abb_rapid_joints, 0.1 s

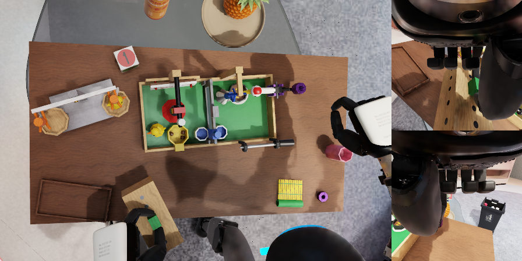R joints -25 -69 -35 12 -37 -38 14, 335 -261 306, 39 12 -91, -88 -24 -41, 0, tips -29 -91 196, -27 -105 209, -11 -72 124, 12 -75 124, 33 -86 130. L joints 42 51 -11 -48 12 2 40, 89 140 305, 32 -58 -75, 87 49 -1, 25, tips 4 81 199, 4 124 206, 10 76 122, 32 81 120, 54 87 122. Camera 314 189 1016, -4 -18 -98, 3 -98 18
T_ROB_R: MoveAbsJ [-25.0,-69.5,-34.6,12.2,-37.5,-38.4,14.2], vmax, fine, tool0;
T_ROB_R: g_MoveTo 0.0;
T_ROB_R: Set_thumb [-29.1,-91.1,196.4];
T_ROB_R: Set_index [-26.6,-105.4,208.6];
T_ROB_R: Set_middle [-11.0,-71.5,124.2];
T_ROB_R: Set_ring [12.1,-75.4,124.0];
T_ROB_R: Set_little [32.5,-85.6,130.3];
T_ROB_L: MoveAbsJ [41.9,51.0,-11.5,-48.1,12.0,2.3,39.6], vmax, fine, tool0;
T_ROB_L: g_MoveTo 25.4;
T_ROB_L: Set_thumb [3.5,81.0,198.7];
T_ROB_L: Set_index [4.3,124.1,206.4];
T_ROB_L: Set_middle [9.9,76.1,121.9];
T_ROB_L: Set_ring [32.2,80.5,120.1];
T_ROB_L: Set_little [53.6,86.6,121.7];

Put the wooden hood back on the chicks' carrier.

T_ROB_R: Set_thumb [-29.1,-90.5,196.7];
T_ROB_R: Set_index [-26.6,-104.7,208.2];
T_ROB_R: Set_middle [-11.0,-71.6,124.1];
T_ROB_R: Set_ring [12.1,-75.5,123.8];
T_ROB_L: MoveAbsJ [47.3,48.5,-7.6,-46.3,6.3,-2.7,43.1], vmax, fine, tool0;
T_ROB_L: g_MoveTo 0.0;
T_ROB_L: Set_thumb [3.5,80.8,198.7];
T_ROB_L: Set_index [4.3,123.6,206.2];
T_ROB_L: Set_middle [9.9,76.1,121.8];
